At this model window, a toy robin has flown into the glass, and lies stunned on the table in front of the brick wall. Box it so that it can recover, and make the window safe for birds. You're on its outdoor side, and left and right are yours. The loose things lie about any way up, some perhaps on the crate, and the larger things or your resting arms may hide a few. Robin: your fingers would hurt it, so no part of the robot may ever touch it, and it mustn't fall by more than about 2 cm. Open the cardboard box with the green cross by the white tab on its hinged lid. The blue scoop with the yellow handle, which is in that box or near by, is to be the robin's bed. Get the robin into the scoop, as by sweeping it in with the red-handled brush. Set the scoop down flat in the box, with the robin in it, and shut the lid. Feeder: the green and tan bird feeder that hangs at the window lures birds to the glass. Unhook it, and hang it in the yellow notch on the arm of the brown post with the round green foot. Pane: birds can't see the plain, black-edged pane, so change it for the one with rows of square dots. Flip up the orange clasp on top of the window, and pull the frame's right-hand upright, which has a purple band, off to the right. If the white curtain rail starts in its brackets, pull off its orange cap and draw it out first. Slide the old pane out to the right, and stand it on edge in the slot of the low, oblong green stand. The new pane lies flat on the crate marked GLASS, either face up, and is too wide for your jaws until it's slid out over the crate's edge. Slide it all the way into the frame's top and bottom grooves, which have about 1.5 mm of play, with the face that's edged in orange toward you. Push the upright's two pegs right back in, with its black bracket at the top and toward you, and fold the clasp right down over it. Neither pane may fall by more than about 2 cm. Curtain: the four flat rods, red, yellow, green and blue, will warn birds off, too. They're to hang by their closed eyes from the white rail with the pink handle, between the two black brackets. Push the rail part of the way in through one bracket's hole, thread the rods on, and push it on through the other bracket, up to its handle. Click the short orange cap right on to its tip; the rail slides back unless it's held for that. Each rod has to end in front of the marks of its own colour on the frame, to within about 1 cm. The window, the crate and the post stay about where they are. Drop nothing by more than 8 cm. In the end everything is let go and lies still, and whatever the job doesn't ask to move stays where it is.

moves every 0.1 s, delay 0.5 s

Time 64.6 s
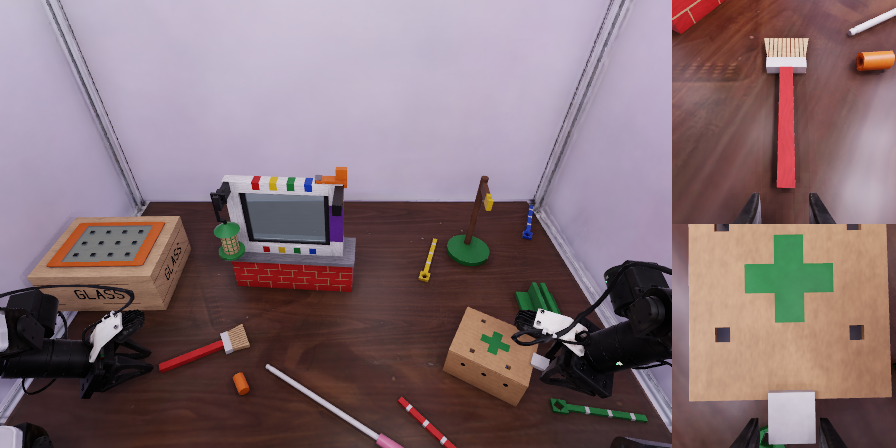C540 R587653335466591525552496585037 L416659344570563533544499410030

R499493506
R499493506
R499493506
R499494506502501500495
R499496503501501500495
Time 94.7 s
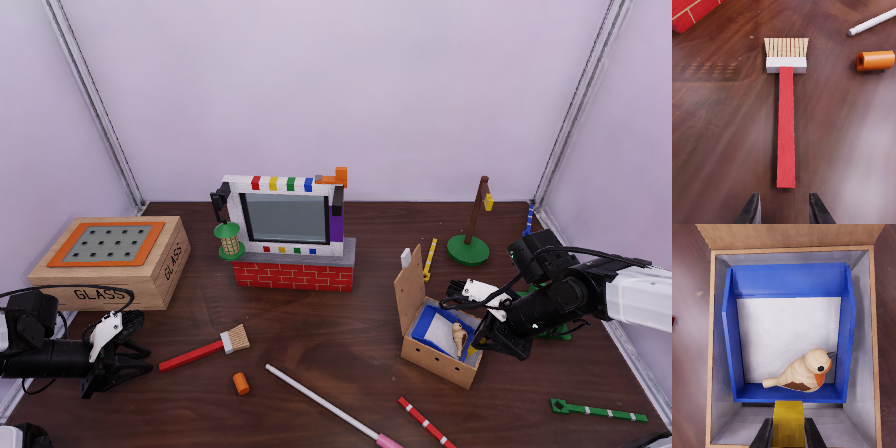C540 R560650348461589522550500587020 L416659344570563533544499410030

R503503502494503486490
R504504501494503486490
R504504501494503486490
R504503500494503486490
R504503501495503487490
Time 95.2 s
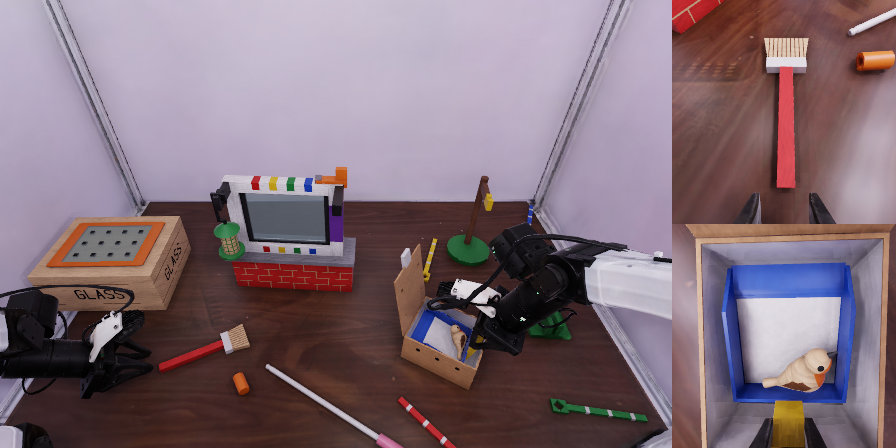C540 R560651348470594516549500587020 L416659344570563533544499410030

R503504501495502488490
R502504501496502490490
R501504502496501491490
R501502502497501493490
R502500501498501494490
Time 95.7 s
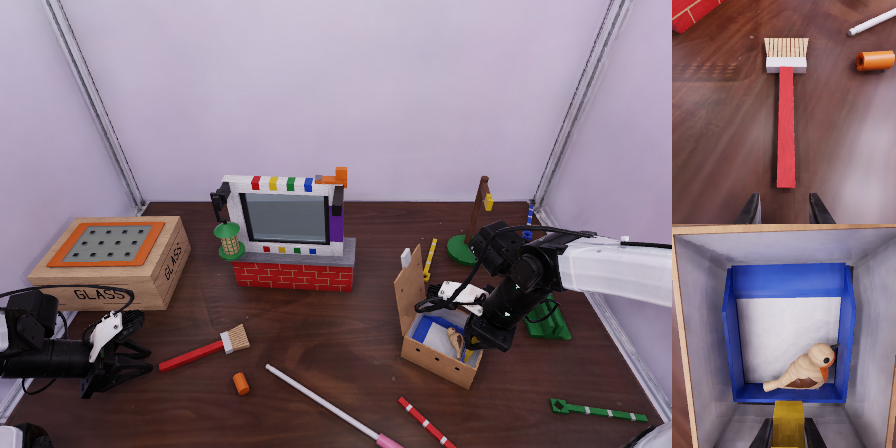C540 R559653349480597510549501587020 L416659344570563533544499410030

R503500501499501494490
R503500501499501494490
R503500500499501494490
R503501500499501494490
R503500500499501495490
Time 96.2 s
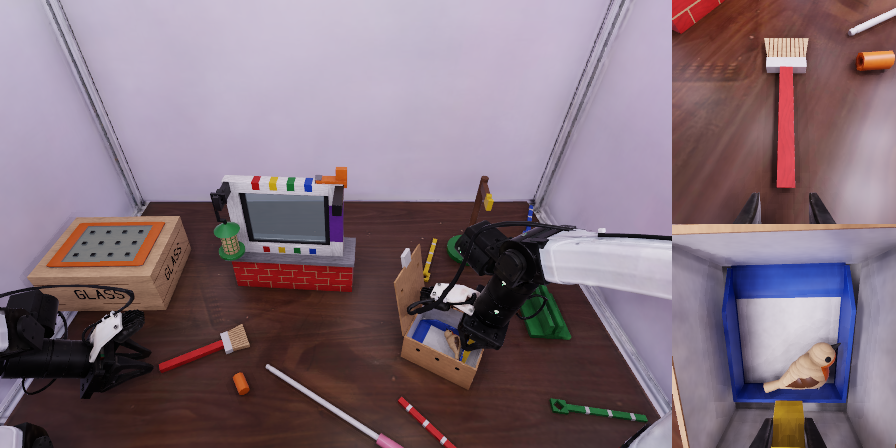C540 R558655350484598507549502587020 L416659344570563533544499410030

R503500500499501497490
R503500500
R503500499
R502500499
R502500499
hold
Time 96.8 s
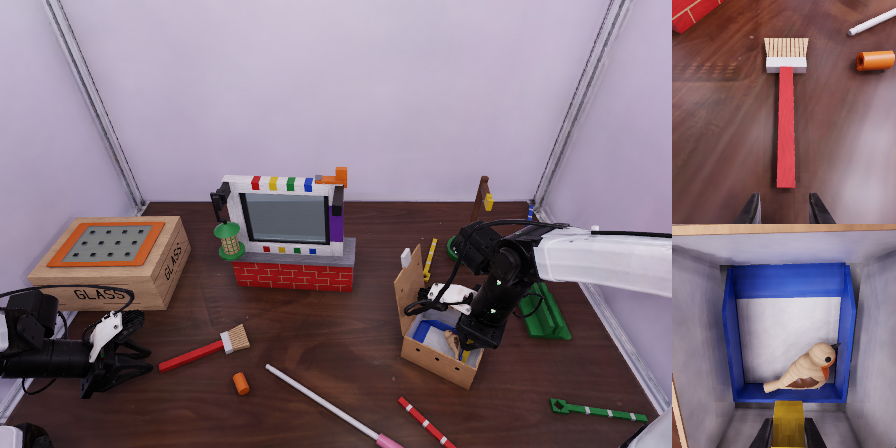C540 R558655350487599506549501587020 L416659344570563533544499410030

hold
hold
R500500499500500500514
R500500499500500500512
R503486493498500499511
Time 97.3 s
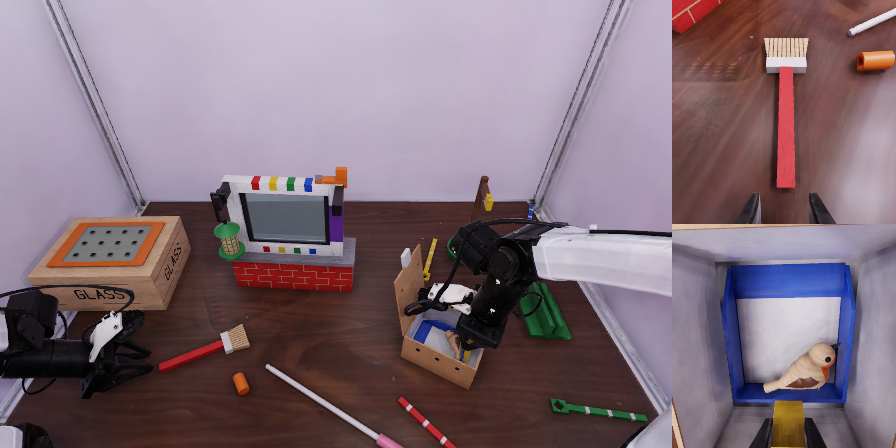C540 R558655350489599506550500587020 L416659344570563533544499410030

R506473487496500499500
R497460493499501503500
R489452500502502508500
R478446507505502512505
R471444510506502515505
R467445510505501514508
R465448509503501513505
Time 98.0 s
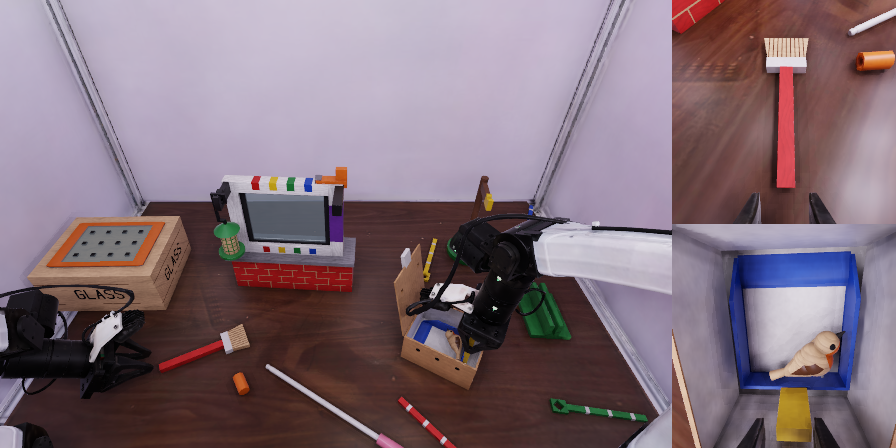C540 R559652348490599503550502587031 L416659344570563533544499410030

R463448510501500511507
R461450512500499510500
R461456514500499508500
R462459514501498507500
R469467512502498506500
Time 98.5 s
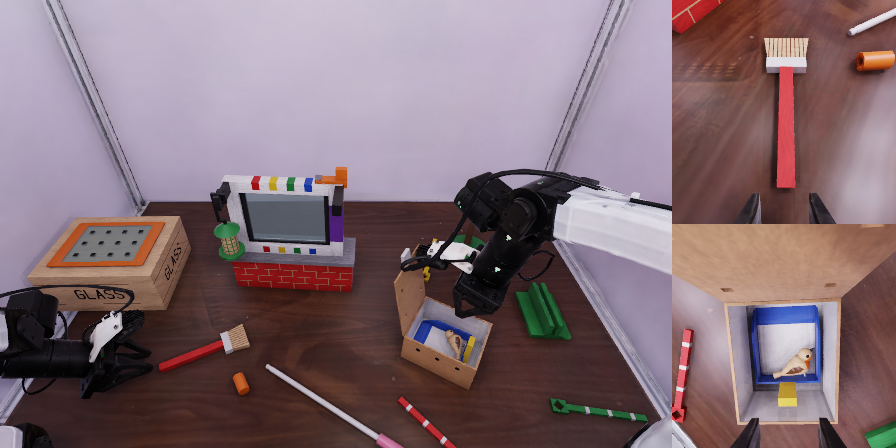C540 R551629355478596515552499585039 L416659344570563533544499410030

R474474510502498506500
R485488504501499504500
R490495500500499503500
R493499497
R493499498
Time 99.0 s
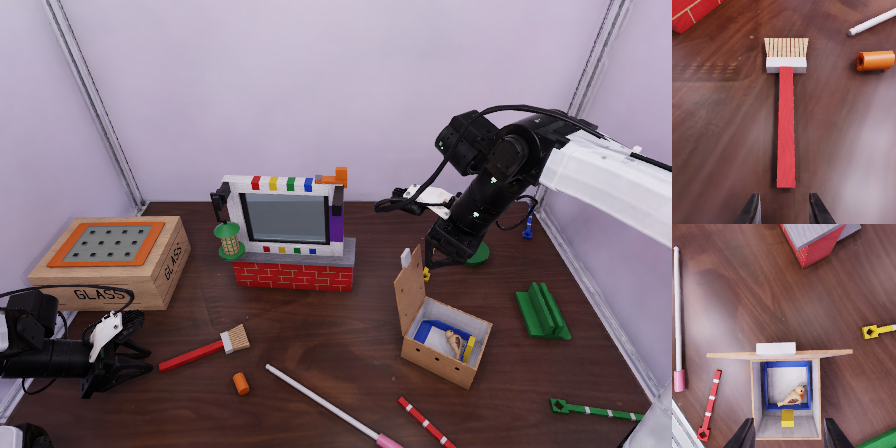C540 R537610364469593521551498586043 L416659344570563533544499410030

R493499499
R493499499
R493499499
R494499500
R495499501
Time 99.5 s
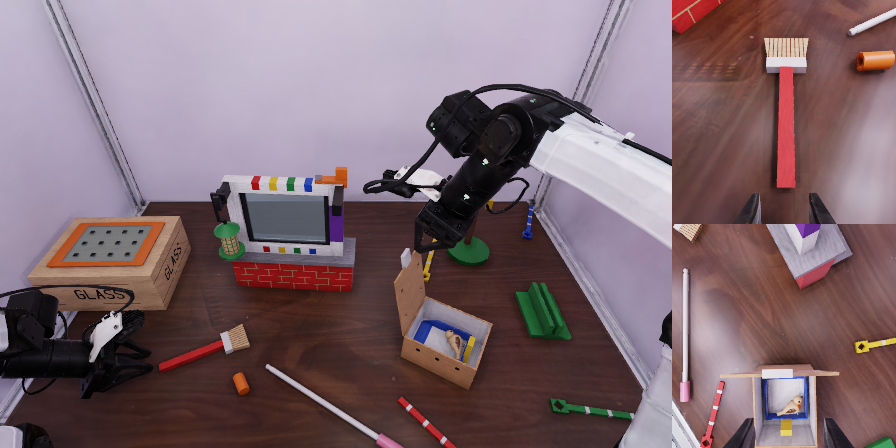C540 R535607366468592522552498586043 L416659344570563533544499410030

R497499502
R497499503
R498500502
hold
hold
hold
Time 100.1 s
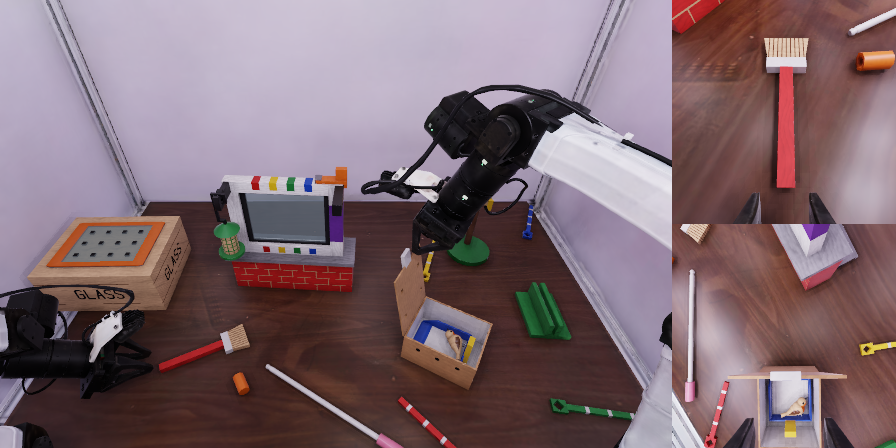C540 R533607365466592521551499586043 L416659344570563533544499410030

hold
hold
R496510504
R492516508501500501500
R489522510
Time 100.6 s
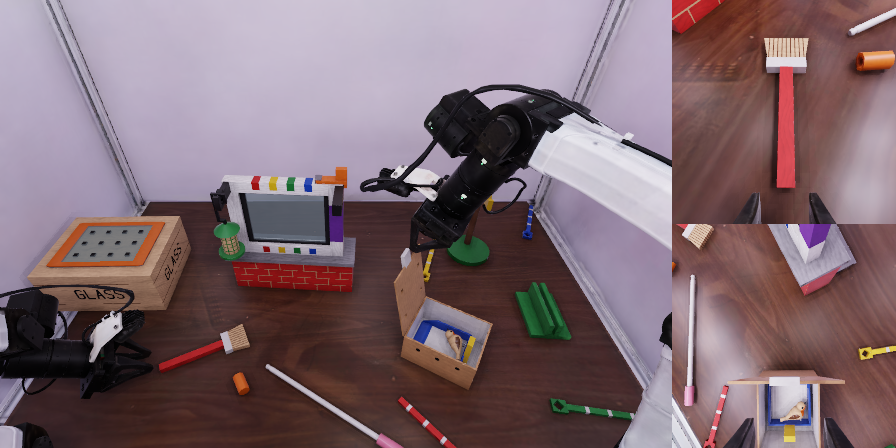C540 R533606366465591522551499586043 L416659344570563533544499410030

R491520509
R493517507
R495514504
R497514501
R498510500500500499500
R497507501
R497506502
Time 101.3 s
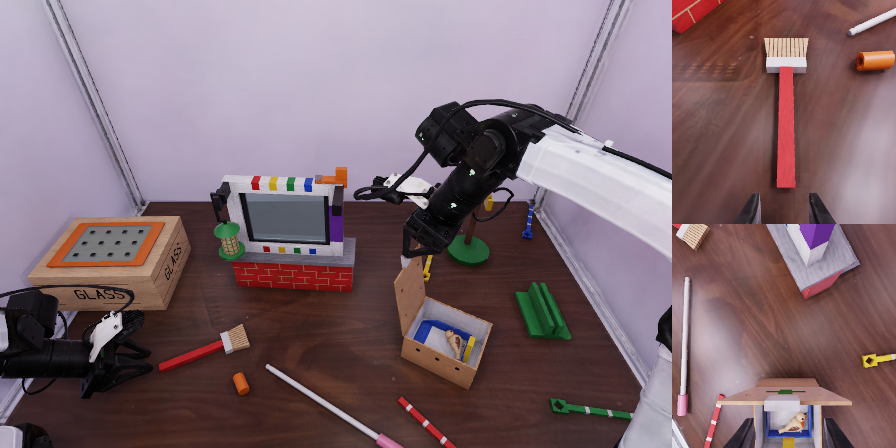C540 R530612368464591522551499586043 L416659344570563533544499410030

R498509501
R500513500498501498500
R502512499498501497500
R502509500498501498500
R502507500
